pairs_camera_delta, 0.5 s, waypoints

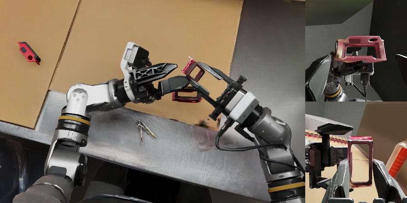R 81 -52 576, -78 -62 4, 61 -78 -13, 28. L 51 -51 585, 88 -24 -40, -45 -19 -87, 79. Camera 721, 0 -23 -97

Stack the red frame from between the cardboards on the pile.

R: position x=-4 y=+10 z=+37 rotation rx=-18.9 ry=+24.2 rz=-15.2 grip=-12 | L: position x=-57 y=+8 z=+11 rotation rx=+0.2 ry=-0.5 rz=+0.1 grip=+1
